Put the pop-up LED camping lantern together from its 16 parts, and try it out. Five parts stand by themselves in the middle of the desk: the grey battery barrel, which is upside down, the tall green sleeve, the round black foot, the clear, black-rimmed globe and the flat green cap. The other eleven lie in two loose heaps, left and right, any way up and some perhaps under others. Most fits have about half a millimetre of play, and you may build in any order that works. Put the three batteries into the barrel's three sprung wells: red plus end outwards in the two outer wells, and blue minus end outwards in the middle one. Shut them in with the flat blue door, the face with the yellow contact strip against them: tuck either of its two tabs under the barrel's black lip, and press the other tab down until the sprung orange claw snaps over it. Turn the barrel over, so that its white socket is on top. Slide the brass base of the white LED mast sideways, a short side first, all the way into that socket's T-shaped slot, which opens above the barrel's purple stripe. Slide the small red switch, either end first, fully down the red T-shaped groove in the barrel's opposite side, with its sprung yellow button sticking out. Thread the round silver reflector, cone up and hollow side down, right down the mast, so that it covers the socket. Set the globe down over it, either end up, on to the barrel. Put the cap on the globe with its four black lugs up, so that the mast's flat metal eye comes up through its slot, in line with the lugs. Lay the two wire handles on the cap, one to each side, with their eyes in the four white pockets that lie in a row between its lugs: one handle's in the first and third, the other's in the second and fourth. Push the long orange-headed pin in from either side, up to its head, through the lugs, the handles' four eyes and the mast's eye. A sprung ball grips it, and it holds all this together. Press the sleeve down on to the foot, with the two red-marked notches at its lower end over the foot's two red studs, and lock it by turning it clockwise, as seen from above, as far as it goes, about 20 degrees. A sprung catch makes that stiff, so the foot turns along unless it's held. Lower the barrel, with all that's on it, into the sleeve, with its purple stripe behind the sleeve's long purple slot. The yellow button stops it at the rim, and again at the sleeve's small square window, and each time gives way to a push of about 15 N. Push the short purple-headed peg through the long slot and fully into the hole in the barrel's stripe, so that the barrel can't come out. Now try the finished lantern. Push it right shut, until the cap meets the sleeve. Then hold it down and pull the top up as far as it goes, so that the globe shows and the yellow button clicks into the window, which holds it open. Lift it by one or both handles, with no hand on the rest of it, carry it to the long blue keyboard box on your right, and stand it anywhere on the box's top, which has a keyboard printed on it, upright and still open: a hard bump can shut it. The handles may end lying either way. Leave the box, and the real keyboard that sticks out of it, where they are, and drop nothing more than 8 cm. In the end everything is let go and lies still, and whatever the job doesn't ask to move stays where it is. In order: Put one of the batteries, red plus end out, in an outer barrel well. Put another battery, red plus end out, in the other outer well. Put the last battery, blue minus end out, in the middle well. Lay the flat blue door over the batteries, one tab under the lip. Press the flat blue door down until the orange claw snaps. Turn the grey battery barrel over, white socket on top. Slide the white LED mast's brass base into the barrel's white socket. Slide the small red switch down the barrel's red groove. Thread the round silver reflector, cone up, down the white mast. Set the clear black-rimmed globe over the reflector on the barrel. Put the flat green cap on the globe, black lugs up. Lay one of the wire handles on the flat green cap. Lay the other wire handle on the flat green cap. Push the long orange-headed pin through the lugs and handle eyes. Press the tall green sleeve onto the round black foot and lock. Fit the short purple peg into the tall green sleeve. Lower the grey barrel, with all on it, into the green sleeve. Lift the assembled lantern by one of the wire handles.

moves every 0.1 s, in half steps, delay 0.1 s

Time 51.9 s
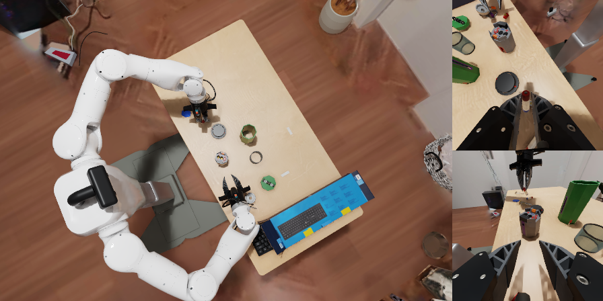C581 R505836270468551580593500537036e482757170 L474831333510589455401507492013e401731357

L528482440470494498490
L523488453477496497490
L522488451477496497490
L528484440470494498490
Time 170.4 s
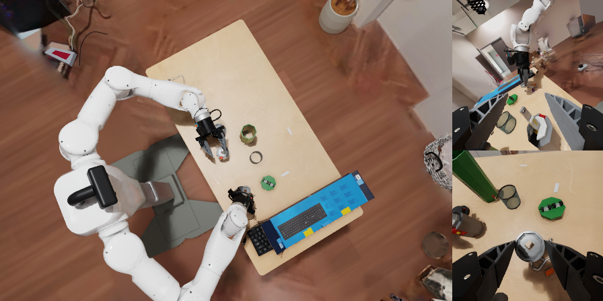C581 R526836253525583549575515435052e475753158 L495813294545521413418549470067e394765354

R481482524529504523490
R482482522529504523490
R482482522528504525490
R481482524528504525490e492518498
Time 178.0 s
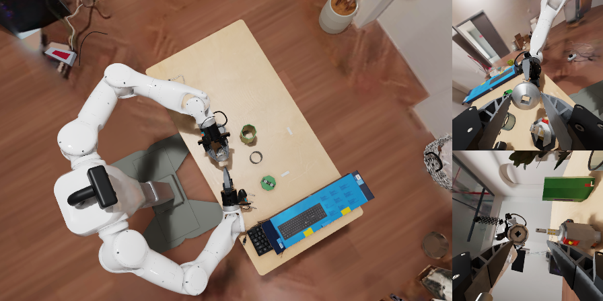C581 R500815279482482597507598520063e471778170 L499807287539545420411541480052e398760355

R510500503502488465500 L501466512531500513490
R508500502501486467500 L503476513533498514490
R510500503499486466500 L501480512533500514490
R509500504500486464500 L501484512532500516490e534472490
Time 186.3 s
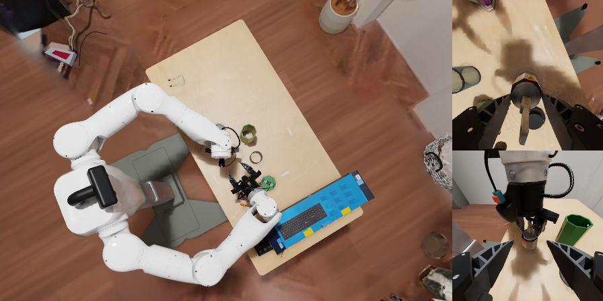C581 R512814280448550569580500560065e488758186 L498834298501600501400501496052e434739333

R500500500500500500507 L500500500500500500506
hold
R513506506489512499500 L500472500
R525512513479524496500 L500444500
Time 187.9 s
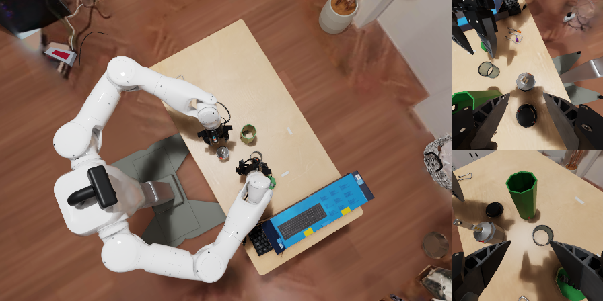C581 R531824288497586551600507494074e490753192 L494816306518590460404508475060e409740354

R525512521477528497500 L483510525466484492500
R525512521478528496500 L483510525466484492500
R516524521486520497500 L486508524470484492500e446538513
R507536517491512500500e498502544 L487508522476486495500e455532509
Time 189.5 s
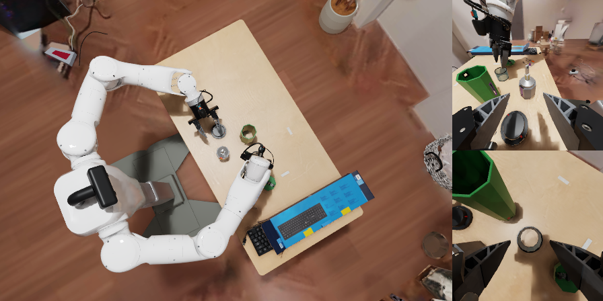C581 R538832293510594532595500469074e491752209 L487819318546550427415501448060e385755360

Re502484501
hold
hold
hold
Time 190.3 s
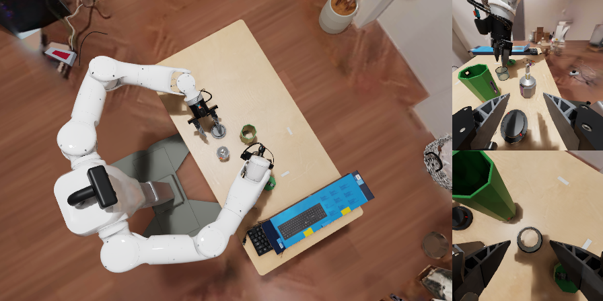C581 R539832293510594532595500469074e491750209 L487819318546550427415501447060e384755360

hold
R501516503
R502530505
R496530503500502500500
R497524501
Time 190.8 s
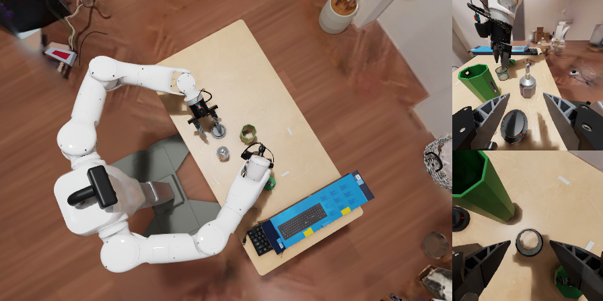C581 R539835294511594532595500468074e491751211 L487819318546550427415501447060e384755360

R498520504e499496511
R499520502e500492513
R504514497
R503512499
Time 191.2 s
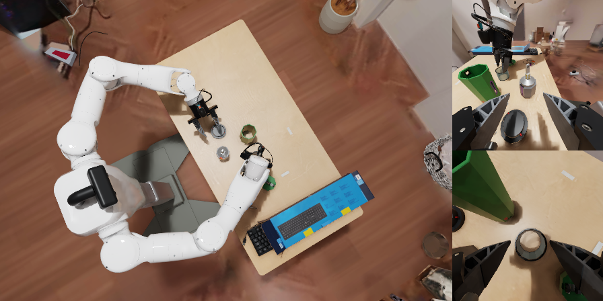C581 R539839294511594532595500468074e491751213 L487819318546550427415501447060e384755360

R499512502
R497516501
R498516499
R498510499e500492509
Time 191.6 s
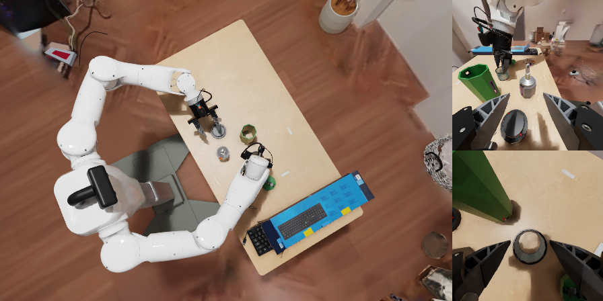C581 R539840295511594533595500468074e490752214 L487819318546550427415501447060e384755360

R498504499e501490507
hold
hold
hold
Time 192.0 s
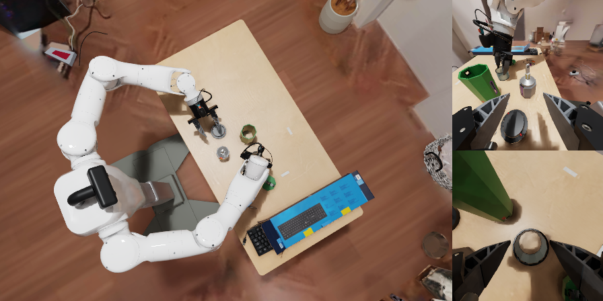C581 R539842295511594532595500468074e490751215 L487819318546550427415501447060e384755360

hold
hold
R500502500500500500471
R500502500500500500471
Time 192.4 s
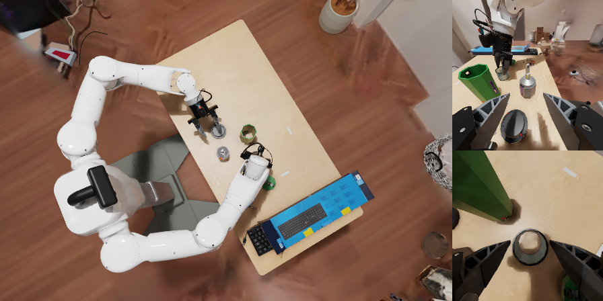C581 R539842295511594532595500468074e490751215 L487819318546550427415501447060e384755360

R500500500500500500481
R499500502500500500487
R499500502500500500487
R500500500500500500487
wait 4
R500472500
R500446500
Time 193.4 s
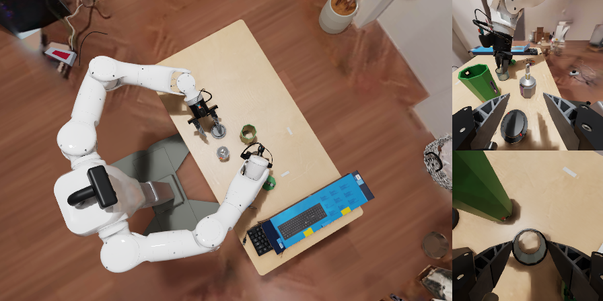C581 R539841294511594532595500468059e491750215 L487819318546550427415501447060e384755360

R499420502
R494414504
R475406505503496499490
R461400507e504438469
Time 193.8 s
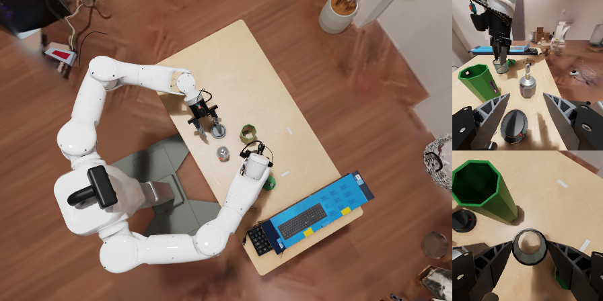C581 R537827294511594531595500468059e492743210 L487819318546550427415501447060e384755360

R446404509502494501490e503438468
R439412505499494497490
R423426506501496498490
R412432510503494499490
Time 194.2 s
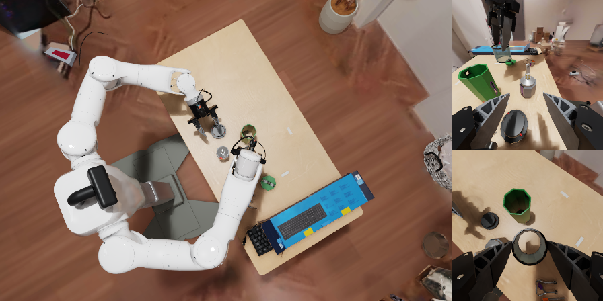C581 R525810296510594532596500470059e492733204 L487819318546550427415501447060e384755360

R420454507500494500490
R428470504e491452496
R435478505501496498490e489448499
R442504504499494497490
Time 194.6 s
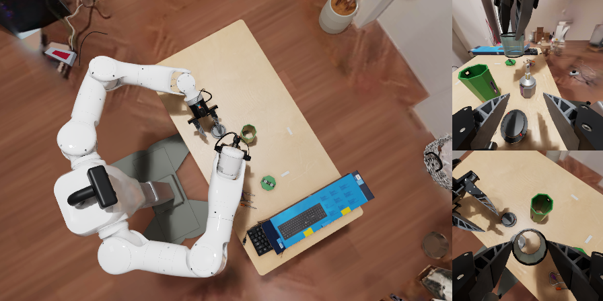C581 R509801297508594533596501473059e491724201 L487819318546550427415501447060e384755360

R442530504498492499490
R452536503498494499490
R472540502e496488516
R488544501e497488519
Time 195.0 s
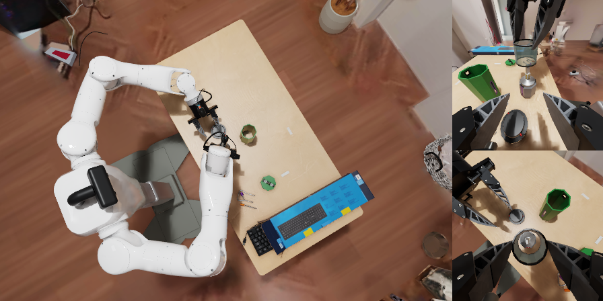C581 R499806298508594533597500476059e491722203 L487819318546550427415501447060e384755360

R496542498
R497524501
R497520501
R502520501e497492510
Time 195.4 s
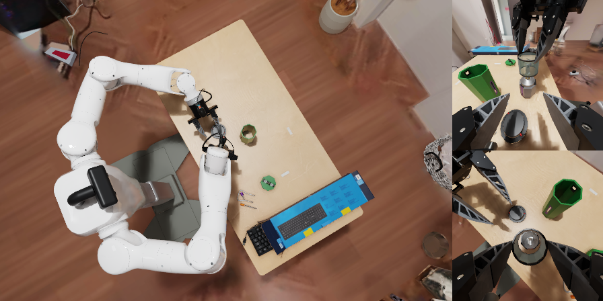C581 R498813298508594533597500476059e490721205 L487819318546550427415501447060e384755360

R500522500e497490514
R504514500
R503512504
R501512503
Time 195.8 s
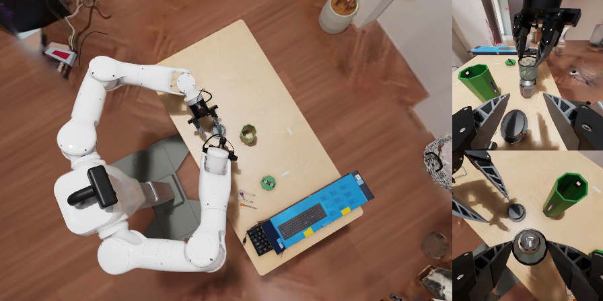C581 R498817298508594533597500476059e490721207 L487819318546550427415501447060e384755360

R499516502
R501512503
R499506502e498492508
R501502503e497490505
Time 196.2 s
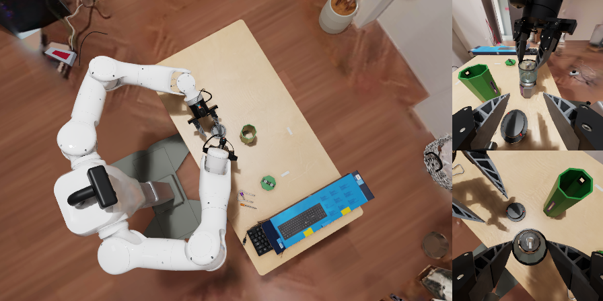C581 R498819298508594533597500476059e490722208 L487819318546550427415501447060e384755360

R502498501
hold
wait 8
R502504501502498501490
R504508502
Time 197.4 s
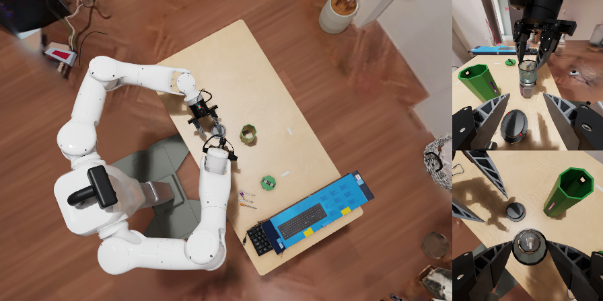C581 R498819298508594533597500477058e490721208 L487819318546550427415501447060e384755360

R504512497
R501512498
R501512498
R501512498
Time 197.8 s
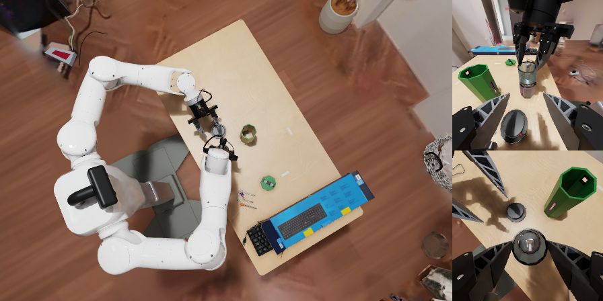C581 R498821299508594534597500477058e490722208 L487819318546550427415501447060e384755360

R499514497
R498514499
R498516499
R498516499
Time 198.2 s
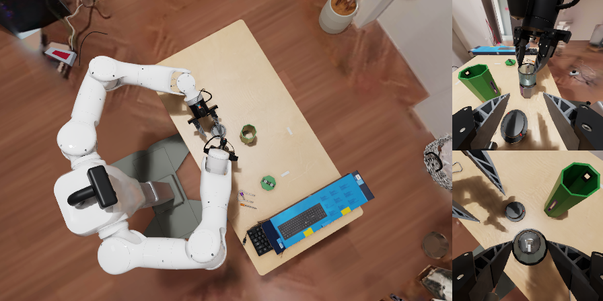C581 R498823298508594534597500477059e491723209 L487819318546550427415501447060e384755360

R499514497
R500506500
hold
hold
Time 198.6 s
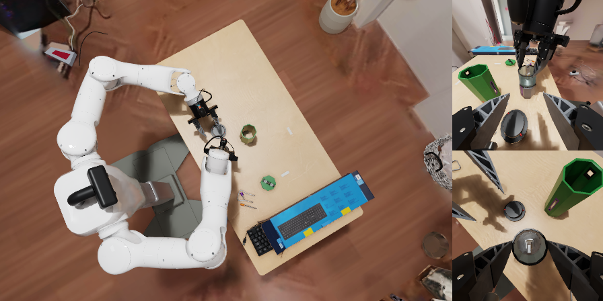C581 R498824298508594534597500477059e491724209 L487819318546550427415501447060e384755360

hold
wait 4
R501500498500500500525
R501500498500500500525
R500500500500500500519
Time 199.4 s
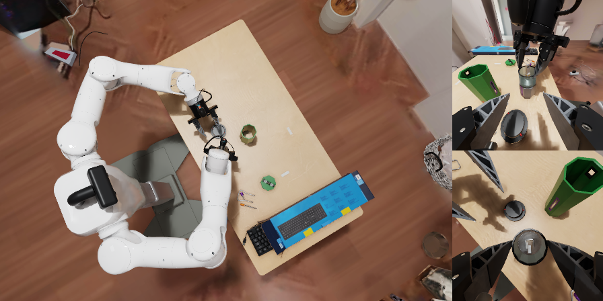C581 R498825298508594534597500477071e491724209 L487819318546550427415501447060e384755360

hold
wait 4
R500498500
R500472500
R500444500
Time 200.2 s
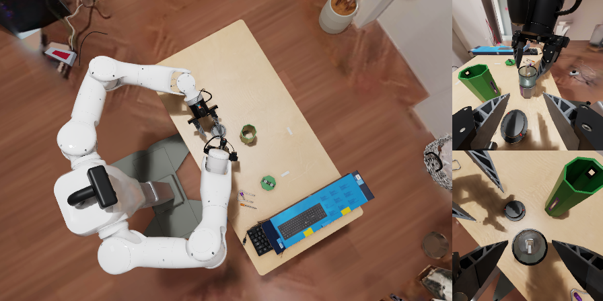C581 R498824298507594533597500477082e491723209 L487819318546550427415501447060e384755360

R521428490503504499500
R538430477503506499500
R553454466500508500500
R560474465500510500500
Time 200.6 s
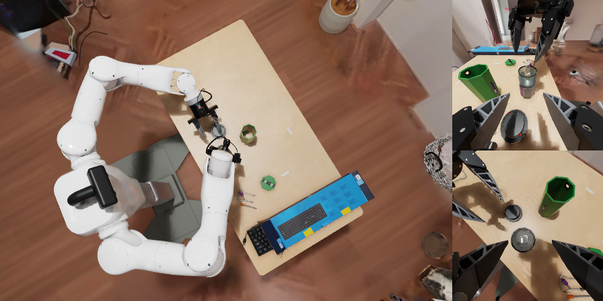C581 R503812295508594533597501475082e489718203 L487819318546550427415501447060e384755360

R562486462500510500500
R563494460501508498500
R563504460501508498500e496492482
R561510459500508500500e497492487
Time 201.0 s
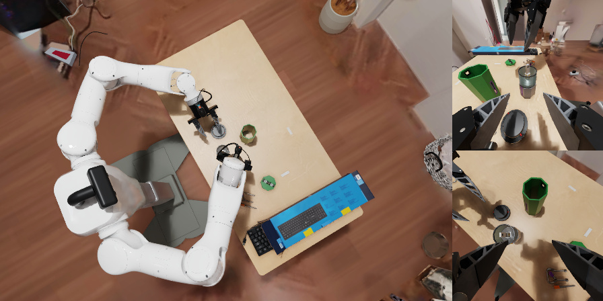C581 R514810288510594533595501470082e489717198 L487819318546550427415501447060e384755360

R564512458498506499500
R563516460500506500500
R561520459500506500500
R558524460500506500500
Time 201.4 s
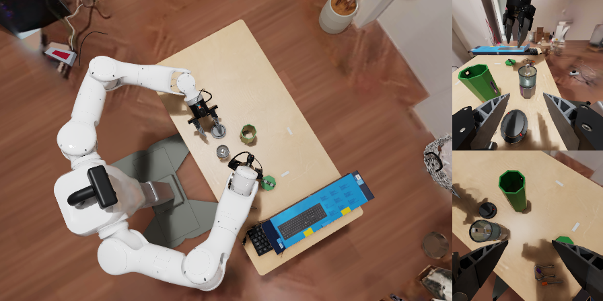C581 R526812280511594533594500467082e489718195 L487819318546550427415501447060e384755360

R560526461500506500500
R558528460500506500500
R555532461500508500500
R555538462500508500500
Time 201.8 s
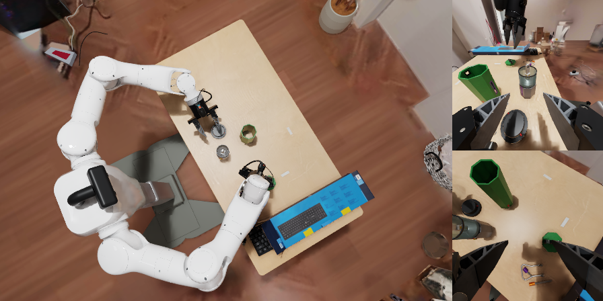C581 R538818272513594532593500463082e490721195 L487819318546550427415501447060e384755360

R552540463500508500500
R547546468498508499500
R539548475498506499500
R530544479499506502500
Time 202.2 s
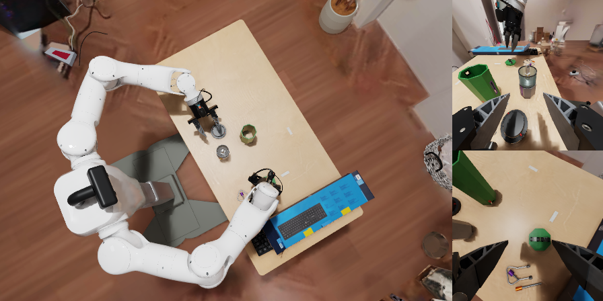C581 R548826266514594532591500458082e491727196 L487819318546550427415501447060e384755360

R525534481
R518530491
R511528496500502500500
R504524500
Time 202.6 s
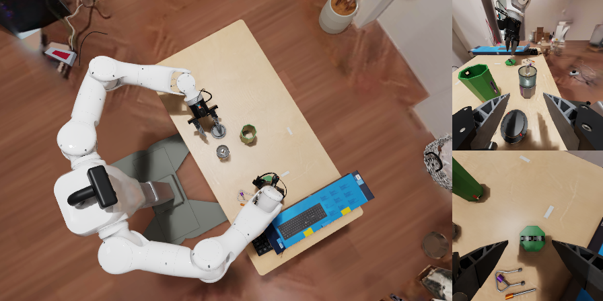C581 R552833263515594531590501456082e492732199 L487819318546550427415501447060e384755360

R504518500
R504516502
R504514502
R504514502500502500500
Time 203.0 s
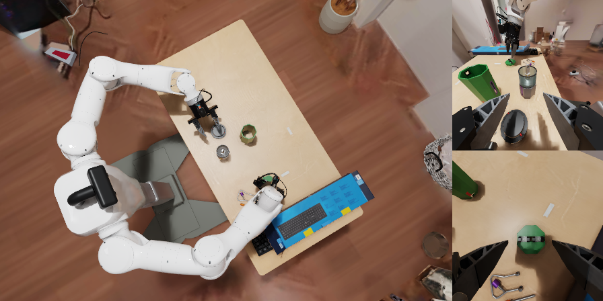C581 R553837262515594531590501455082e492735200 L487819318546550427415501447060e384755360

R504514500
R502510501
R501504503
R500500504
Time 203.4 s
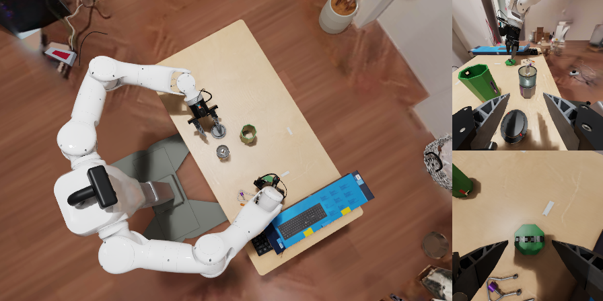C581 R554839262515594531589500455082e493736201 L487819318546550427415501447060e384755360

hold
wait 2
R500516504
R501528507
R500528504
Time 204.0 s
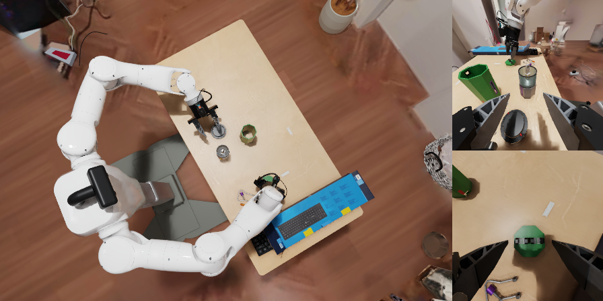C581 R554841263515594531589500455082e493738202 L487819318546550427415501447060e384755360

R502520505
R503518504
R501518503
R501512503
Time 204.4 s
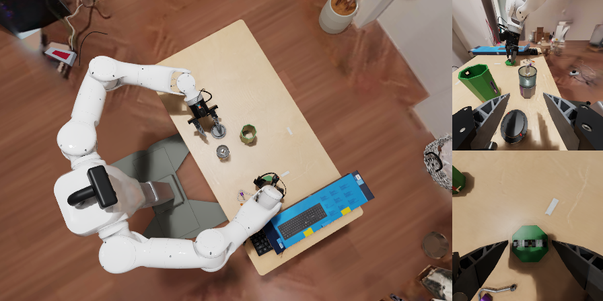C581 R555845263515594531589501455082e493741204 L487819318546550427415501447060e384755360

R501510503
R501512503
R501516503
R501512503
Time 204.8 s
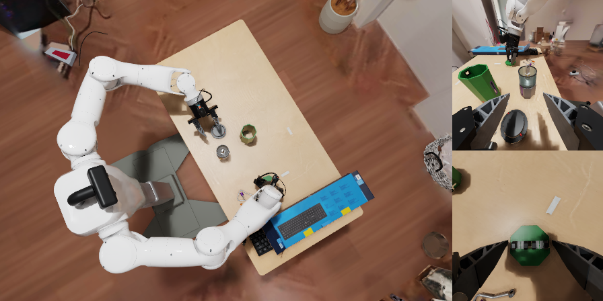C581 R555848264515594531589501455082e492743206 L487819318546550427415501447060e384755360

R499506502
hold
hold
hold
R500500500500500500473
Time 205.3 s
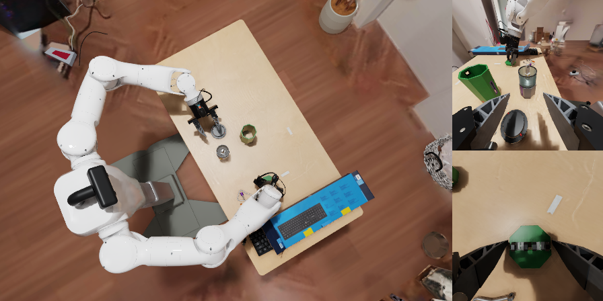C581 R555849264515594531589501455082e492744207 L487819318546550427415501447060e384755360

R500500500500500500473
R500500500500500500484
R500500500500498500487
R500500500500498500487
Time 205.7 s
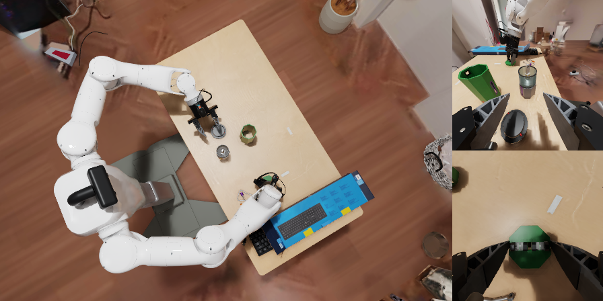C581 R555849264515594531589501455070e492744207 L487819318546550427415501447060e384755360

R500500500498500499487
hold
hold
hold
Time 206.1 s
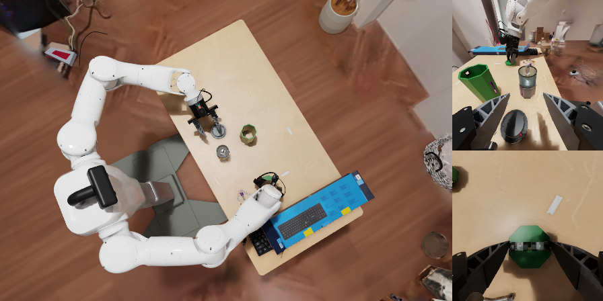C581 R555849264515594531589500455070e492744206 L487819318546550427415501447060e384755360

hold
R500472500
R500442500
R500416504
R492412507501498498490
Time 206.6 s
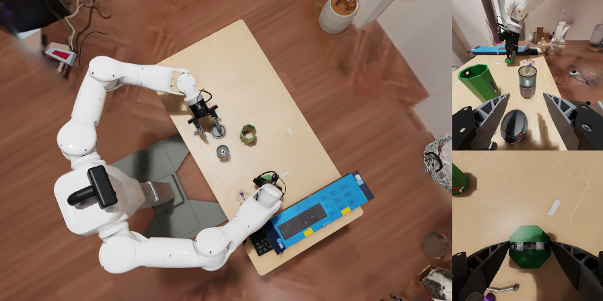C581 R554842264514594530590500455070e492739204 L487819318546550427415501447060e384755360

R466410523503492499490
R453406532503490499490e493448456
R436412542503490499490e491456460
R434418547503492499490
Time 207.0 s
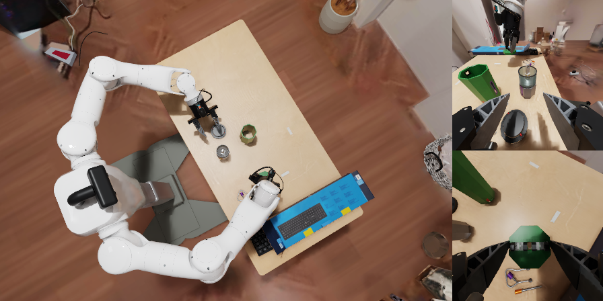C581 R546825269513594530592500460070e492728198 L487819318546550427415501447060e384755360

R433438545502492501490
R443454538503494499490
R447462534
R470474521501498498490
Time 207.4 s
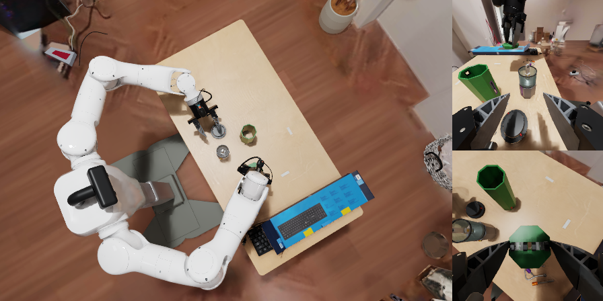C581 R533814277512594532593500464070e490721195 L487819318546550427415501447060e384755360

R466476523501496498490e492470512
R454476529500496500490e490464515
R443470538500494500490
R467482521
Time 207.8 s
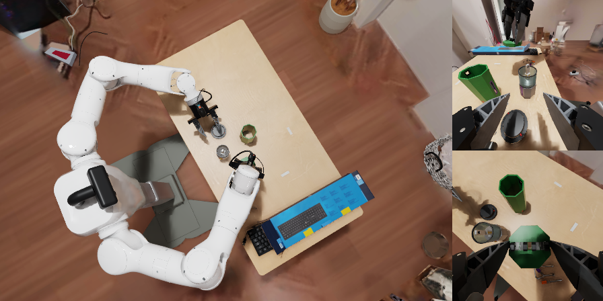C581 R524809282511594532594501466070e489716197 L487819318546550427415501447060e384755360

R463484524501496498490
R453484532501496498490e492474521
R436480542500492500490e488468528
R466486523
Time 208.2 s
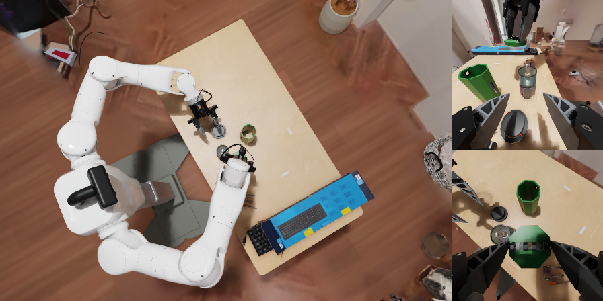C581 R515806288510594533595501469070e488713199 L487819318546550427415501447060e384755360

R466498523501496498490
R456504529501494498490
R447506534502492501490
R460504527502494501490e494486526
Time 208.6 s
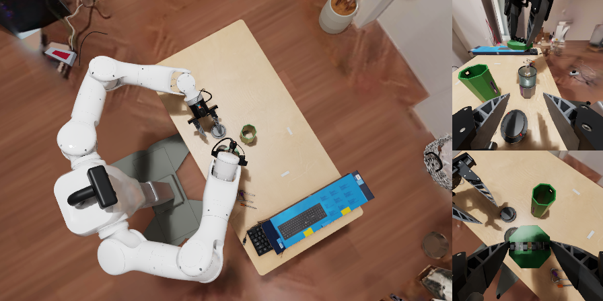C581 R507806293509594533596500473070e487710204 L487819318546550427415501447060e384755360

R473512518e495490524
R483516512499496497490
R487518507
R490516506
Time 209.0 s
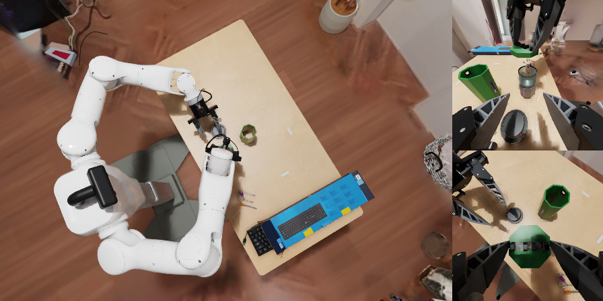C581 R501808297508594533597500476070e486709208 L487819318546550427415501447060e384755360

R493512505
R493510505500498500490
R492510507
R492512507
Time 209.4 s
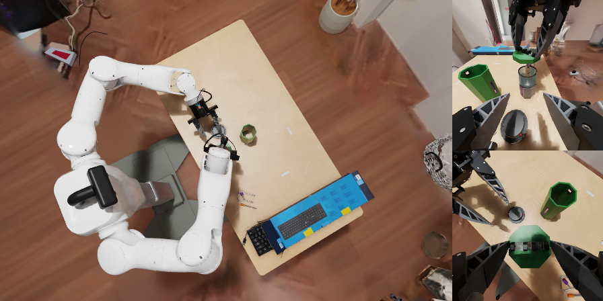C581 R499811298508594533597500477070e486710209 L487819318546550427415501447060e384755360

R496508504
R499504502
hold
hold
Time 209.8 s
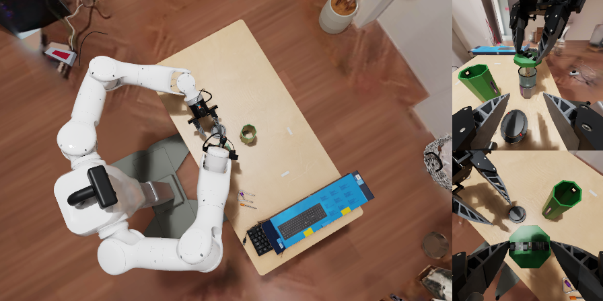C581 R498812298508594533597500477070e487711210 L487819318546550427415501447060e384755360

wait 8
R500500500502498501490
R500502500
R501504498
R501506498
R501510498
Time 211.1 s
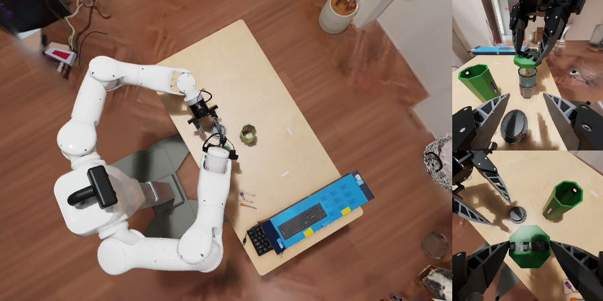C581 R498813299507594534597500478070e487712210 L487819318546550427415501447060e384755360

R501510498
R500510500
R502510501
R500512500
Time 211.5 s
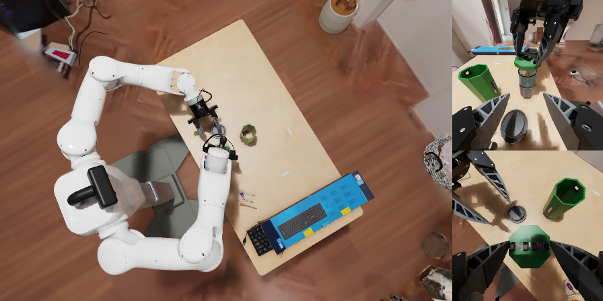C581 R498814298507594534597501477070e487712210 L487819318546550427415501447060e384755360

R500512500
R500512500
R500508500
hold
